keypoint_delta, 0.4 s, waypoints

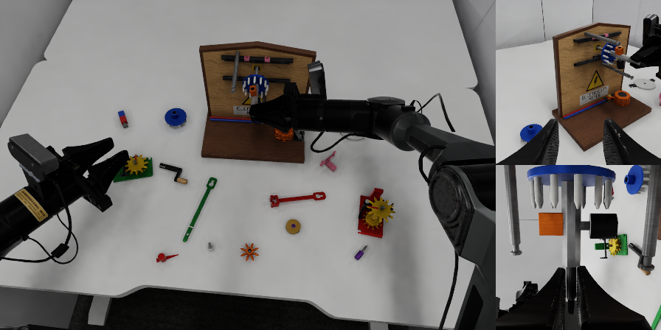R 18 518 414, -95 22 23, 23 97 -2, 6. L -217 483 305, 62 17 77, 78 0 -63, 31. Camera 702, 0 87 50, 100 0 0

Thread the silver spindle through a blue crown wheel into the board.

R501501510501504499498491500 L499500501505500495499500501
